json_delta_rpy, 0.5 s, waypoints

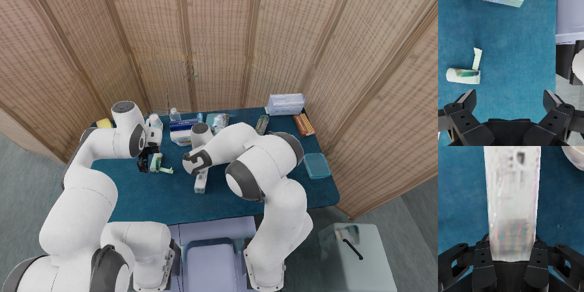R 411 32 87, -1 0 -100, -14 -99 0, 39. L 319 253 302, -5 0 -100, -100 -2 5, 85. Camera -160 -35 1172, 54 -1 -84, -1 -100 1

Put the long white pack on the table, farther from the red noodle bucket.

{"right": {"position": {"x": 15.5, "y": 53.6, "z": -0.7}, "rotation": {"roll": -0.3, "pitch": -0.2, "yaw": -20.6}, "grip": 0.00}}
